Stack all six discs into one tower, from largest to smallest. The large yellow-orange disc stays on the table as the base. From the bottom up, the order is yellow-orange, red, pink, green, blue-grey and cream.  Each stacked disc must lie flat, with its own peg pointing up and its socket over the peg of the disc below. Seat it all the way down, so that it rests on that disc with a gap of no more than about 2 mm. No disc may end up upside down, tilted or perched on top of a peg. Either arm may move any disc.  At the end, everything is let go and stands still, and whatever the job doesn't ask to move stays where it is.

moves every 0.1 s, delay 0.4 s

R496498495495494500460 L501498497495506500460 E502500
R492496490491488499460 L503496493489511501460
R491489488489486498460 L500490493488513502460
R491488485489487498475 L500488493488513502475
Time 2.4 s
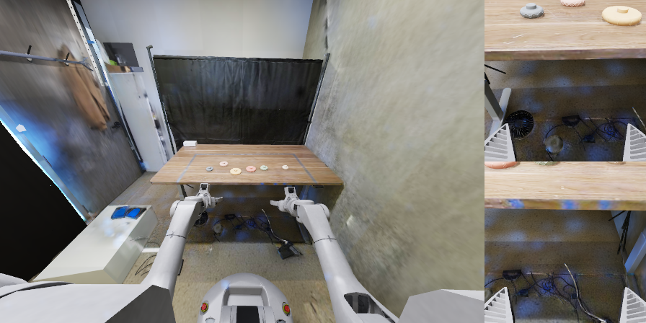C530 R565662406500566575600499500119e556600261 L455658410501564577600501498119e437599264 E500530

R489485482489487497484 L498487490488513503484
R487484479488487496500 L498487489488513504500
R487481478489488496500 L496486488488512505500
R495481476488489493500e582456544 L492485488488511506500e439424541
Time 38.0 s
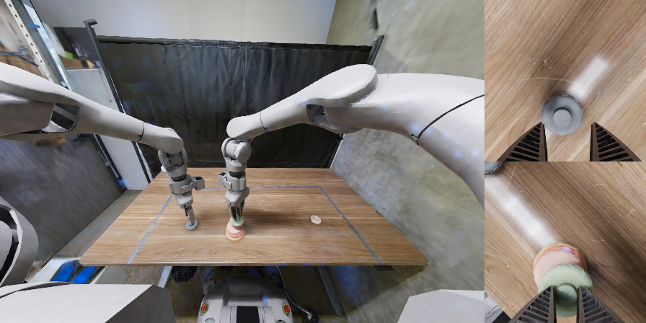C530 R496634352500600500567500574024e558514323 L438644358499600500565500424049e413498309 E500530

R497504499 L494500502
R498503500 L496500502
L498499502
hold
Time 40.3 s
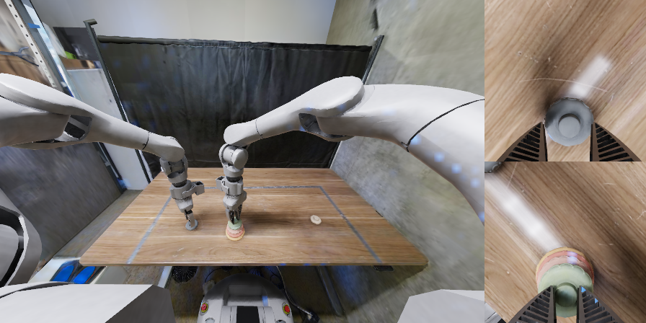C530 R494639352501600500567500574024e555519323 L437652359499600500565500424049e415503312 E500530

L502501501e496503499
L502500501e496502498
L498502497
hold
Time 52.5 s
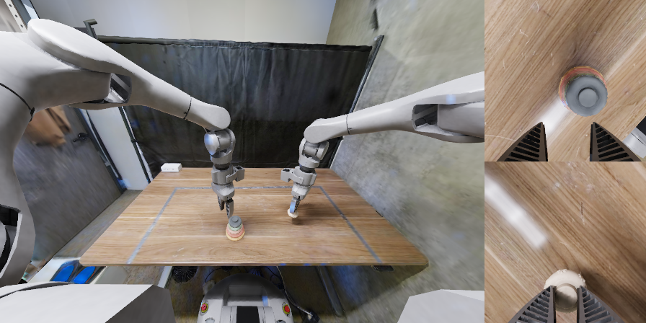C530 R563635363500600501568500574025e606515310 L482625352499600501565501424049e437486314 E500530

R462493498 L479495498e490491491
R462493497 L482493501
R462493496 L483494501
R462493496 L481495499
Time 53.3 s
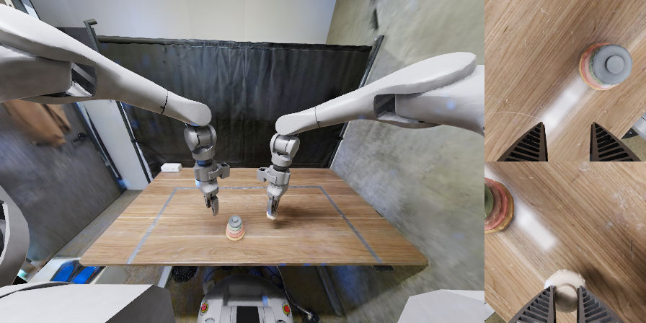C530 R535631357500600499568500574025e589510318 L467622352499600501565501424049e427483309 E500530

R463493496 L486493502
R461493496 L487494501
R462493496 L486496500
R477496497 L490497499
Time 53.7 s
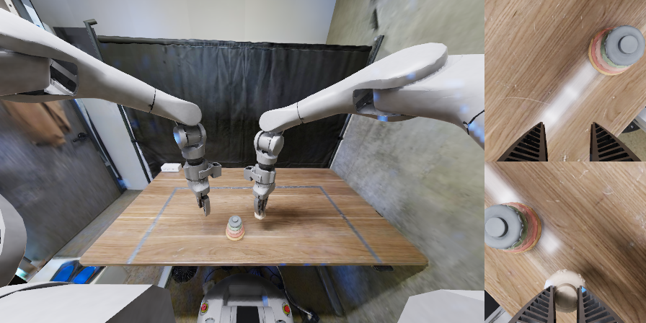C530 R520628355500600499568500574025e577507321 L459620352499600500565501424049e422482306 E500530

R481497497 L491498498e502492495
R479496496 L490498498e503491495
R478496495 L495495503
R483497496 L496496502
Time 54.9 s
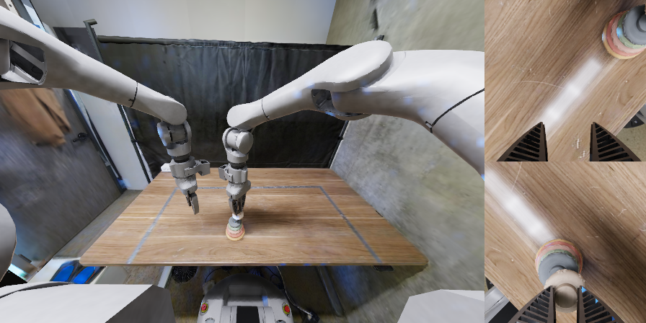C530 R497625352501600500567500574025e558506321 L449618352499600500565500424049e419478301 E500530

R495505498 L498499500
R497504499
R498503499 Le503496499
R499502499 Le503496499
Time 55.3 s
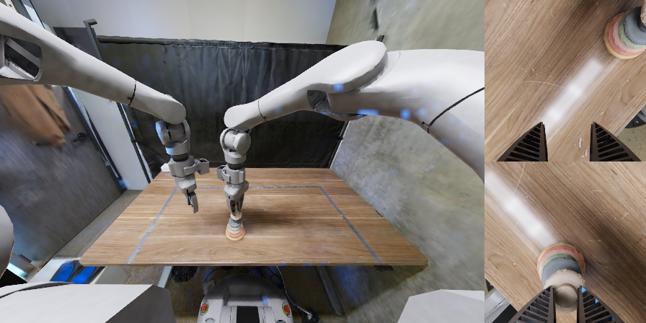C530 R495626352500600500567500574025e556507321 L448618352499600500565501424049e420477301 E500530

R499502499 L501499501
R499502499
R499502499
R499502499
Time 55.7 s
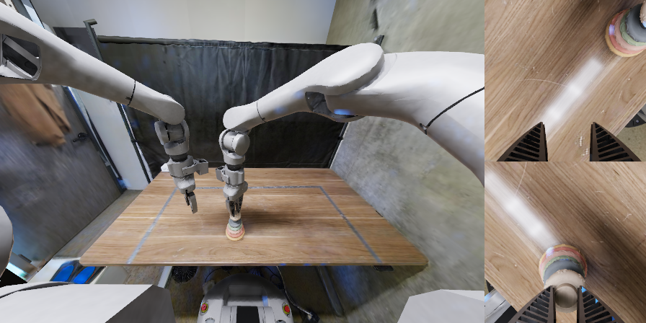C530 R495626352500600500567500574025e555507321 L447618352499600500565501424049e420476301 E500530

hold
hold
hold
hold
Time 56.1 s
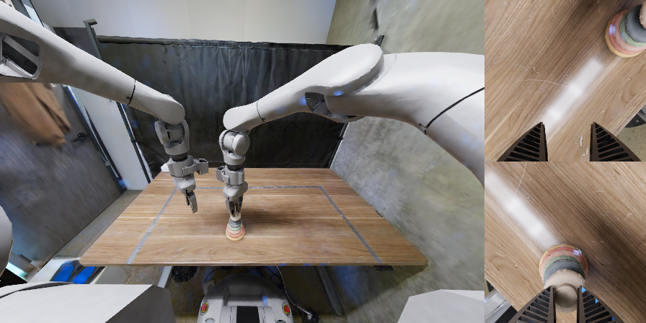C530 R494627352500600500567500574025e555507321 L448618352499600500565501424049e420476301 E500530

hold
R500501500
R500503500
R500504501
R501504501
R501504502
R501504502
R501504501
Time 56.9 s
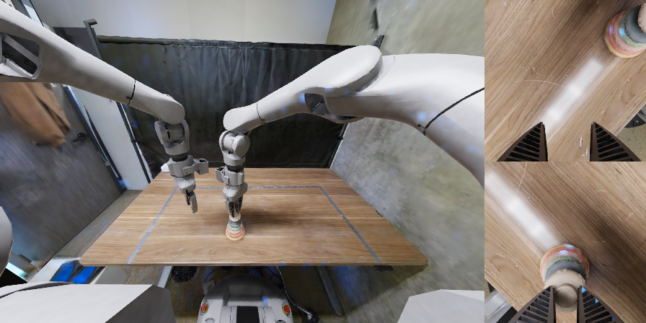C530 R494628351500600500567500574025e555508321 L448618352499600500565501424049e420476301 E500530

R500504502
R501505502
R501505501
R500505501
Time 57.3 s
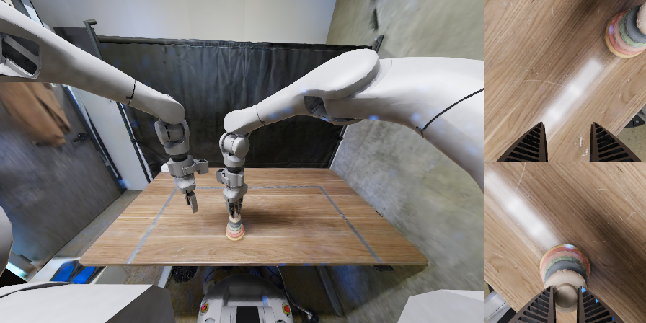C530 R494629352500600500568500574025e555509321 L448618352499600500565501424049e420476301 E500530

R500505501
R500503501
hold
hold
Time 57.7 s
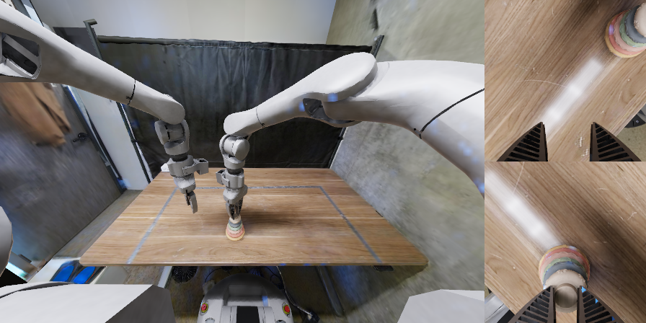C530 R494631352500600500568500574025e555510322 L448618352499600500565501424049e420476301 E500530

hold
hold
hold
hold
R500500501500500500526
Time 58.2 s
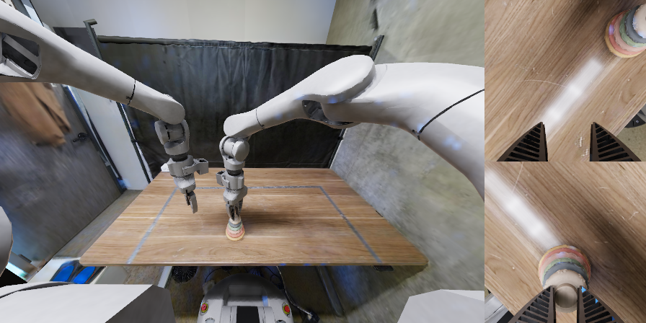C530 R494632352500600500567500574025e555511322 L448618352499600500565501424049e420476301 E500530

R500500500500500500526
R501500500500500500516
hold
hold
hold
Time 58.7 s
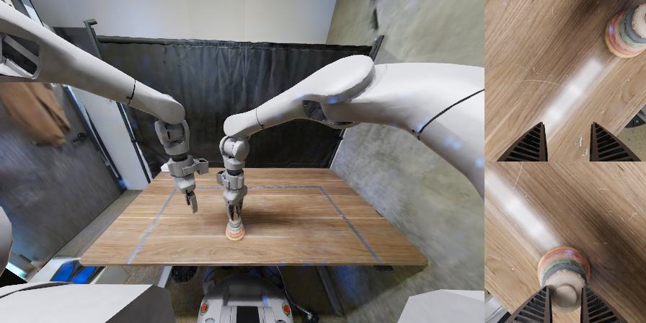C530 R494632352500600500567500574047e555511322 L448618352499600500565501424049e420476301 E500530

hold
R500493500
R500487500
R505478500
R510473499
R519469500
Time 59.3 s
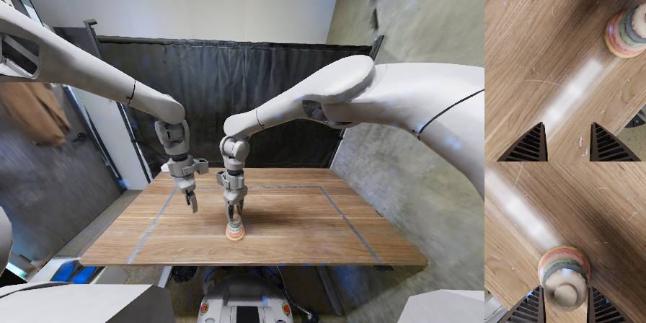C530 R494631352500600500567500574048e556509321 L448618352499600500565501424049e420476301 E500530

R525468499
R525471499
R522474500
R512484500
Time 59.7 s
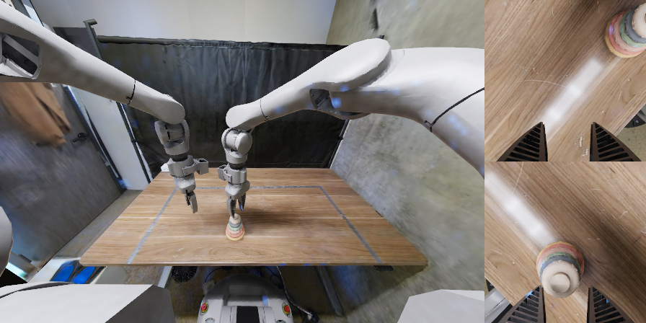C530 R499623352500600500567500574048e560504320 L448618352499600500565501424049e420476301 E500530

R504493500
R500498498
R500498498
R500498499
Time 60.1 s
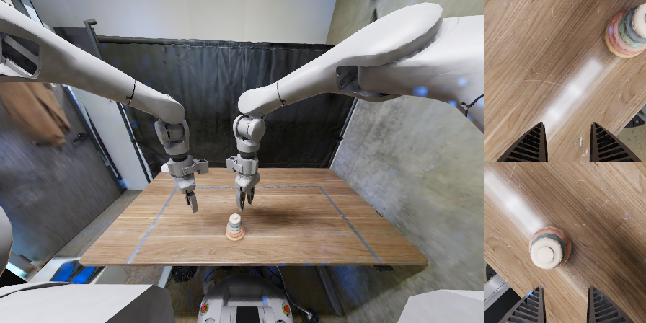C530 R507614352500600500568500574048e567497319 L448618352499600500565501424049e420476301 E500530

R500498499
hold
hold
hold
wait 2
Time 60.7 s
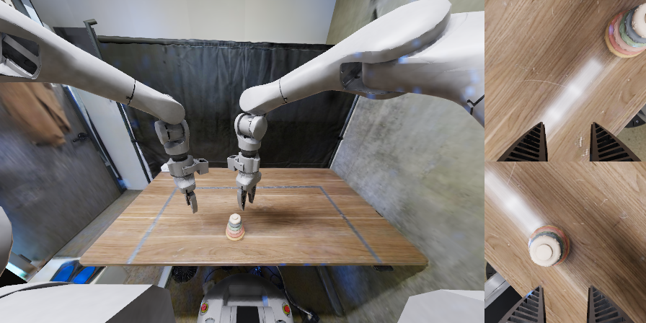C530 R507613352500600500568500574048e567496319 L448618352499600500565501424049e420476301 E500530

hold
hold
hold
hold
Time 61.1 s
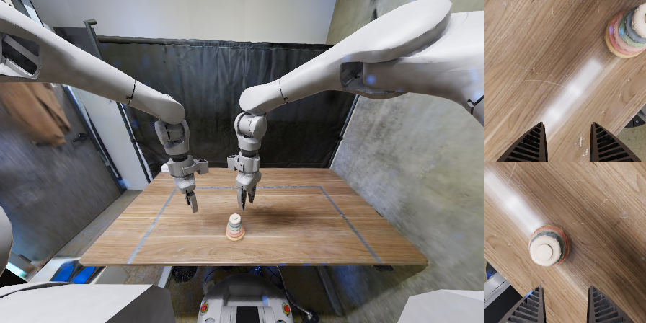C530 R507613352500600500567500574048e567496319 L448618352499600500565501424049e420476301 E500530

hold
hold
hold
hold
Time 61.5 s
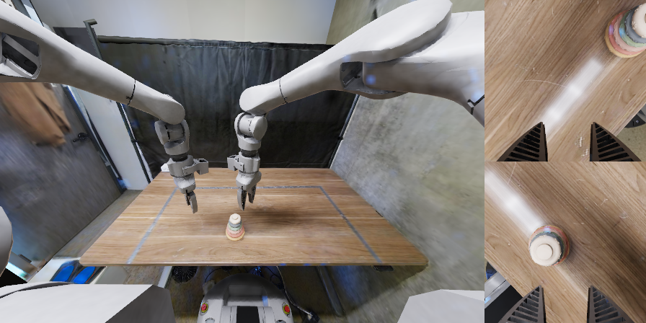C530 R507613352500600500567500574048e567496319 L448618352499600500565501424049e420476301 E500530

hold
hold
hold
hold
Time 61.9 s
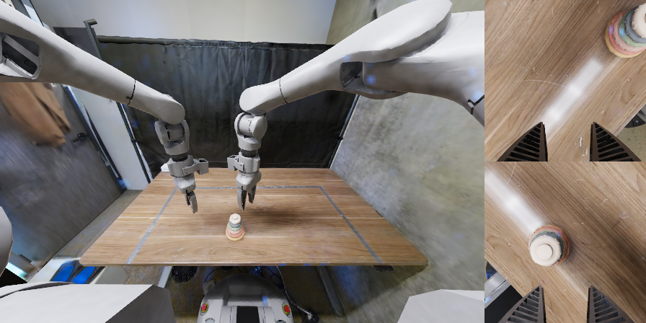C530 R507613352500600500567500574048e567496319 L448618352499600500565501424049e420476301 E500530

done
